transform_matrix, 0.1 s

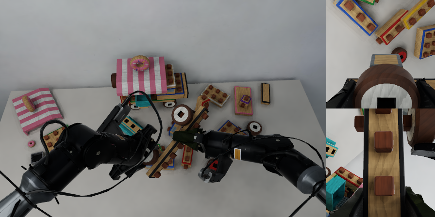R 285 -43 235, 37 87 -33, -25 44 86, 31. L 246 43 228, 25 -44 -86, 58 -65 50, 51. Camera 14 15 800, 54 -3 -84, -5 -100 0
right matrix: -0.892 -0.254 0.374 0.285 0.237 0.442 0.865 -0.043 -0.385 0.860 -0.334 0.235; gripper: 0.031
left matrix: 0.777 0.578 0.251 0.246 0.623 -0.648 -0.438 0.043 -0.090 0.497 -0.863 0.228; gripper: 0.051

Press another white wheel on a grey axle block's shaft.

right matrix: -0.892 -0.254 0.375 0.285 0.237 0.442 0.865 -0.043 -0.386 0.860 -0.334 0.235; gripper: 0.000
left matrix: 0.783 0.564 0.260 0.248 0.617 -0.657 -0.433 0.041 -0.073 0.500 -0.863 0.226; gripper: 0.011
